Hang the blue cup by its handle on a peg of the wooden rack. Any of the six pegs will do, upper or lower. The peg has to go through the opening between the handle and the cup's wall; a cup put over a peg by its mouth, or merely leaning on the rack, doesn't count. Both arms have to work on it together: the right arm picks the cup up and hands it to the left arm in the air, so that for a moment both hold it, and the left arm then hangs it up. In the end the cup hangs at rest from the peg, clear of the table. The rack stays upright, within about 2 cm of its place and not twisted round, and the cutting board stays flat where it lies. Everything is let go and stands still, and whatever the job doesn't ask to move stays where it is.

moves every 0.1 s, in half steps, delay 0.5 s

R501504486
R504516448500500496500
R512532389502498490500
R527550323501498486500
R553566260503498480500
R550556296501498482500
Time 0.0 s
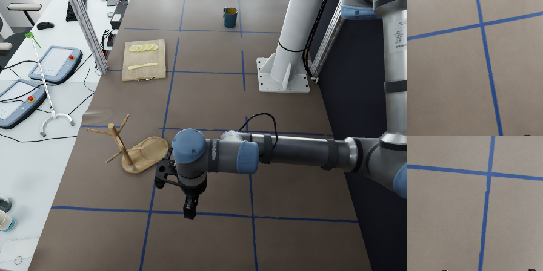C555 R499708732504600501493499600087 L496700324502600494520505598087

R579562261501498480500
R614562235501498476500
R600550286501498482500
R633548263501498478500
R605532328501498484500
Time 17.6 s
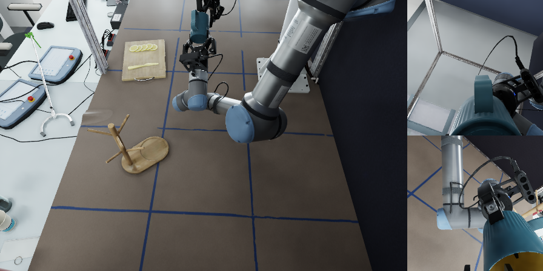C555 R503662506478564426422443474041 L497660494502460592593467484075

R500484512 L497492486
R501474514 L497482484
R500478512 L497484486
R500482508 L498488490
R500490506 L498492492
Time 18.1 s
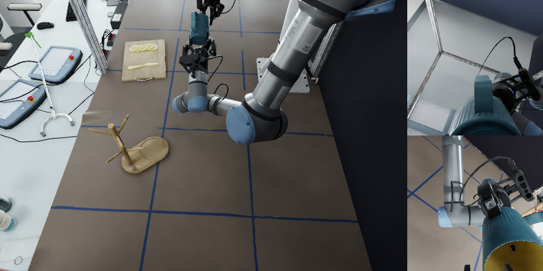C555 R503661508478564426422443474041 L497661492502460592593467484075

R500494502 L498496494
R500496502 L498498496
L498500496
hold
hold
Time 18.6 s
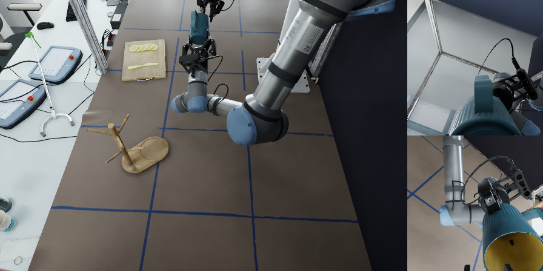C555 R503658510478564426422443474041 L497659490502460592593467484075

hold
hold
hold
L490504496496496498490
L463518485488486494490
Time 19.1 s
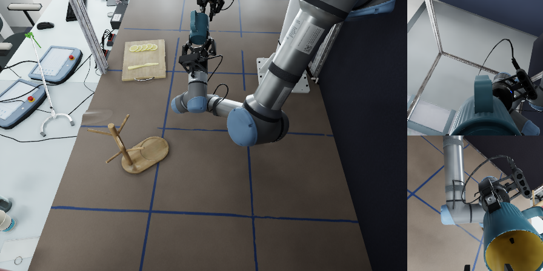C555 R503658510478564426422443474041 L496658490501460592593467484075

L422536463476470489490
L377560431463454483490
L334586390451436478490
L300610344441420472490
L337592364451434478490
L329604325447426476490
L329612283443420476490
L367590317453436482490
L367598277449428480490
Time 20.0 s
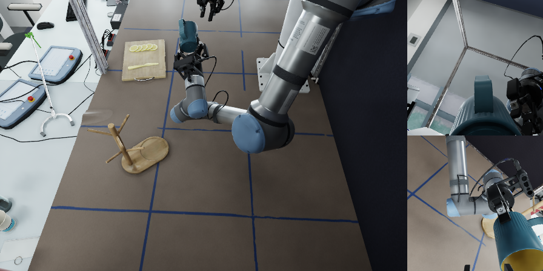C555 R503658510478564426422443474041 L483665482483475595592460506075

L380598252449428480490
L410576299459442486490
L422572287459442486490
L438562302463448487490
L453548334472458489490
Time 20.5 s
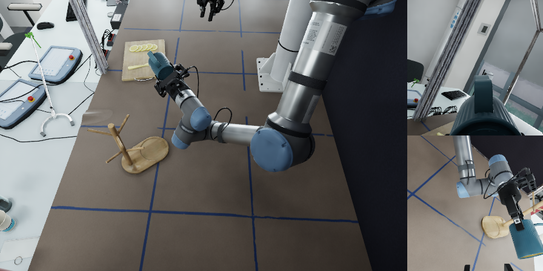C555 R503658510478564426422443474041 L457681456446505584575458551075

L469532381480470493490
L483518427488482496490
L493508462494490498490
L497504482
L498500492
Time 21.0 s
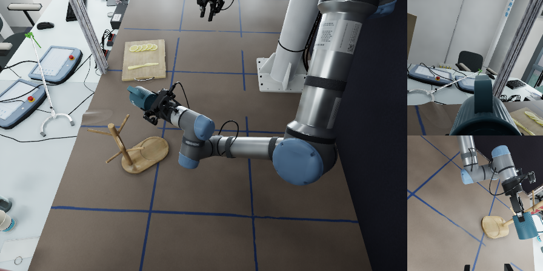C555 R503658510478564426422443474041 L443694424424527559551467580074

hold
hold
hold
hold
hold
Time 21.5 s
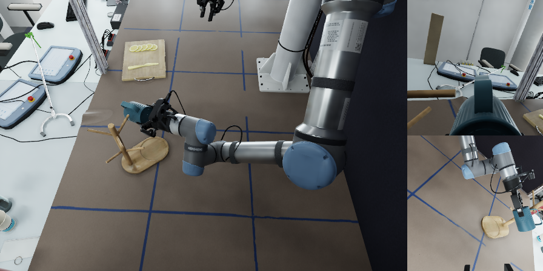C555 R503658510478564426422443474041 L440697412419533549541472587074

L496504492
L491508482
L487512474500502500490
L485514471
L485514469
L485514471500502498490
L487514472
L489512478
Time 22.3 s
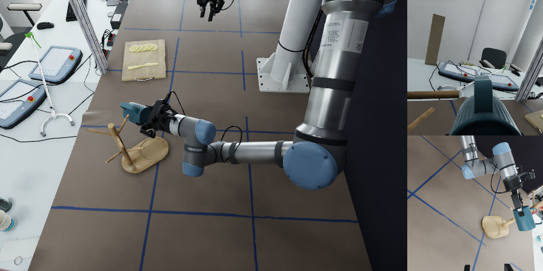C555 R503658510478564426422443474041 L439697411419533549541472587074

L489510480
L491510482498502500490
L491510484
L491510484
L491508486
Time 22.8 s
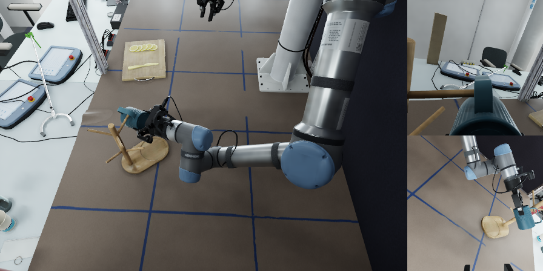C555 R503658510478564426422443474041 L437699406419533549541472587074

L491508486
L494506488
L494506490
L494506492
L494506494
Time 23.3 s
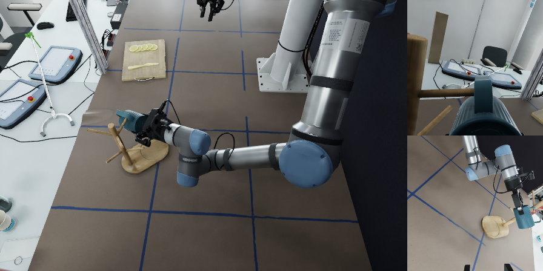C555 R503658510478564426422443474041 L436700404420533549542472587074

L494508494
L496508494
L496506496
L496506496
L496506496
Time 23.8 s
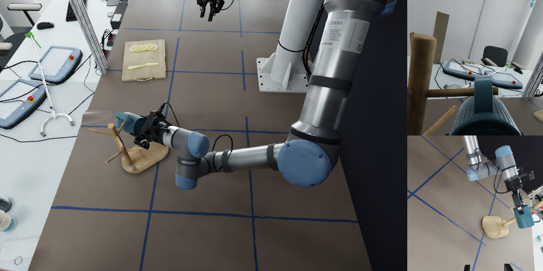C555 R503658510478564426422443474041 L435701402420534550542473587074

L496506496
L494506496
L494506496
L494506496
L496506496
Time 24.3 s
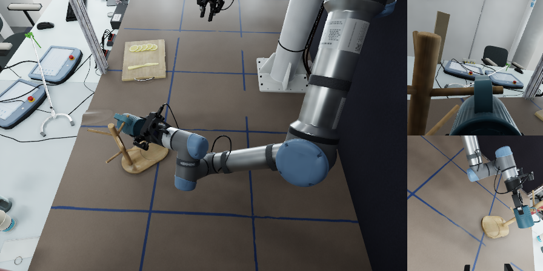C555 R503658510478564426422443474041 L434702401420534550542473587074

L496506496
L496506496
L498504498
hold
hold
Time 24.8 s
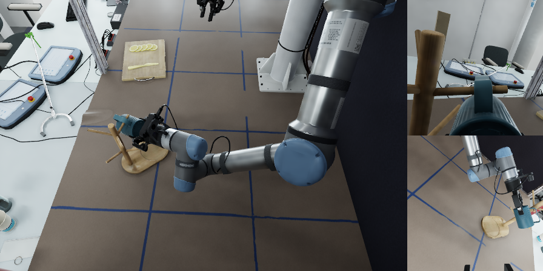C555 R503658510478564426422443474041 L433703400420534550542473587074

hold
L500502500500502500514
L500500500500502500513
L502500500500502500513
L502500500500500500513
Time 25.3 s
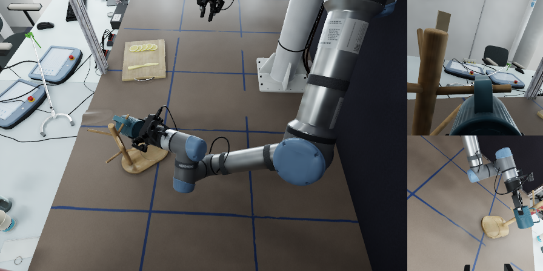C555 R503658510478564426422443474041 L433703400420534550542473587074

L502500498500500500513
L502500498
L512496492
L522490487
L529486483
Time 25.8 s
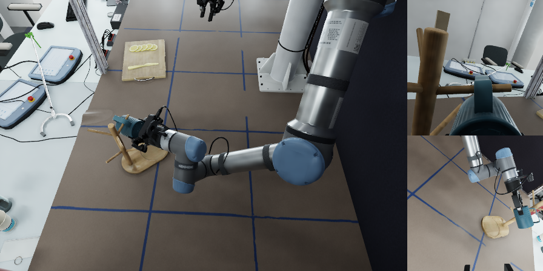C555 R503658510478564426422443474041 L433703400420534550543473586081

L533484479
L535484479
L533486479
L531488481
L525490485
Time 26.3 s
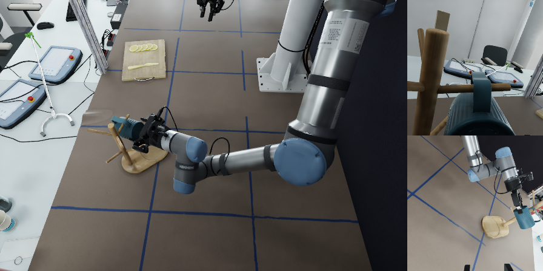C555 R503658510478564426422443474041 L434703399420534550543473586087

L525486483
L527482483
L529480481
L527472483
L523466485
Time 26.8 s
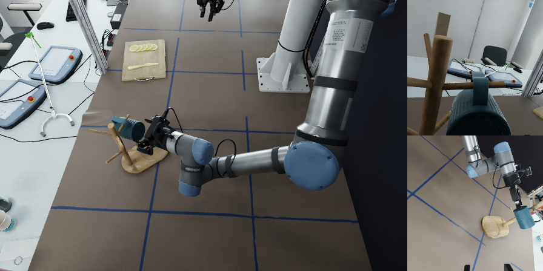C555 R503658510478564426422443474041 L439701396420533550543473586087

L520462487
L514470491
L508478496
L504488498
L502494500
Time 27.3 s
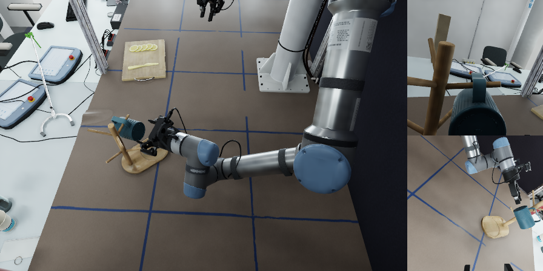C555 R503658510478564426422443474041 L443698393420533550543473586087

hold
hold
hold
hold
hold
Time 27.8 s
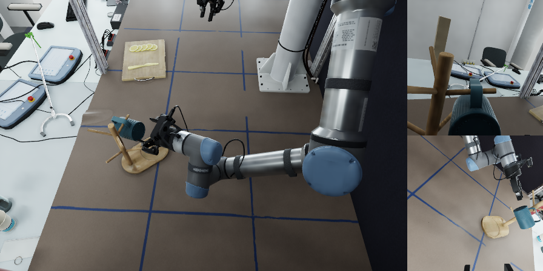C555 R503658510478564426422443474041 L445694392420533550543473586087

hold
hold
hold
hold
hold
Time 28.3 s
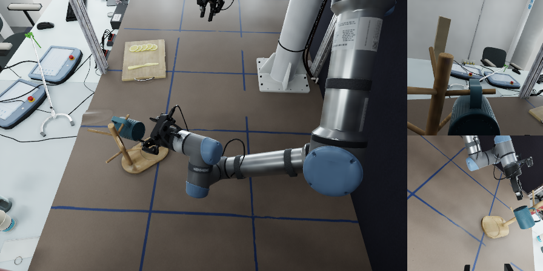C555 R503658510478564426422443474041 L445694392420533550543473586087

hold
hold
hold
hold
hold
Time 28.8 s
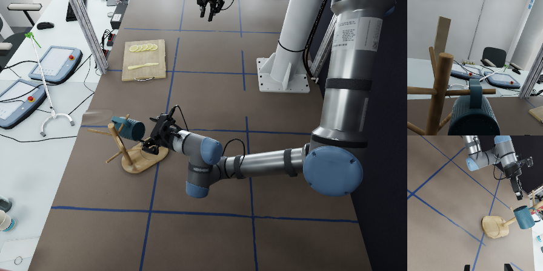C555 R503658510478564426422443474041 L445694392420534550543473586087

done
